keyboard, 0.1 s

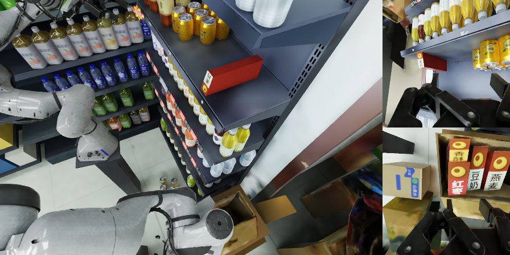R 67 888 53, -1 100 -2, 86 2 50, 52. L -245 387 730, 84 52 -18, 20 1 98, 88. Camera 545, 0 85 53, 100 0 0

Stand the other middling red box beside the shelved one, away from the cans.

R> f3 x1
